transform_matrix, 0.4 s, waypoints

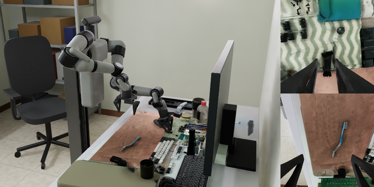R 301 -184 173, -1 -2 -100, 100 1 -1, 89. L 506 -20 17, 34 -5 -94, -11 -99 1, 33. Camera 936 -1643 863, -33 88 -34, 93 35 0
right matrix: -0.006 1.000 -0.014 0.301 1.000 0.006 -0.021 -0.184 -0.021 -0.014 -1.000 0.173; gripper: 0.089
left matrix: 0.933 -0.114 0.340 0.506 -0.103 -0.993 -0.051 -0.020 0.344 0.012 -0.939 0.017; gripper: 0.033

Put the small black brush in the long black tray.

left matrix: 0.936 -0.114 0.334 0.505 -0.105 -0.993 -0.046 -0.019 0.337 0.008 -0.941 0.014; gripper: 0.007
